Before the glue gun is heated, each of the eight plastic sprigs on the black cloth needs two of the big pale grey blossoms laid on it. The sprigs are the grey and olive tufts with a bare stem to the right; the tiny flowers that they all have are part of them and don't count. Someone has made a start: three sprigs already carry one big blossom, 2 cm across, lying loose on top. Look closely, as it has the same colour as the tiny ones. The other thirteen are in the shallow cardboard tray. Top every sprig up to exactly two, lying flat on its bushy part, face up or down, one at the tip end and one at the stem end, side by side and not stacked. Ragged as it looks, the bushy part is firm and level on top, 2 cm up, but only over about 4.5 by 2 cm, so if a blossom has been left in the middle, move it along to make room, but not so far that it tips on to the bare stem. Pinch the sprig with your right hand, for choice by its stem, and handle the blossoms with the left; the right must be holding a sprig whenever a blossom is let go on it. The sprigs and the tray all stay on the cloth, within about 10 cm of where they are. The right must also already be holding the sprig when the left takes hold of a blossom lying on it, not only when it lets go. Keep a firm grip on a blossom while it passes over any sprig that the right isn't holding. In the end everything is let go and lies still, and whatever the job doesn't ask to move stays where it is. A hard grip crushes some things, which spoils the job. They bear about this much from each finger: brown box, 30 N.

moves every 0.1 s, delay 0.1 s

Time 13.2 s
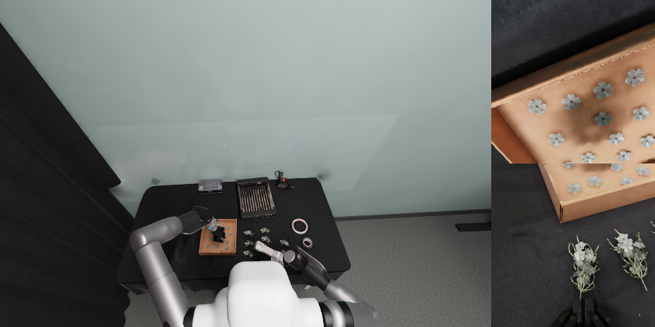C550 R508818347431567528538500592003e612760274 L465808367523597490537501593019e408694323

L507490500
L506490501
L506491501
L505492501
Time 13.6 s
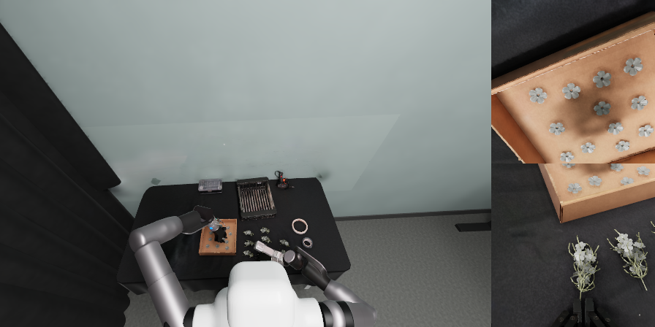C550 R508818347431567528538500592003e612760274 L467806366523597490537501593019e408693322

L504494501
L503496502
L502497503
L502497503
